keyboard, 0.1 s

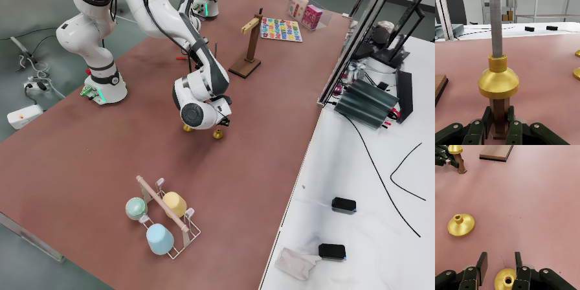R 56 757 705, 28 70 66, 93 -3 -36, 40. L 33 826 1123, 67 32 -67, -70 -1 -71, 25. Camera 859, 6 80 59, 100 -7 0

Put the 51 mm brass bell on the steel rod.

R> s3 L> x25
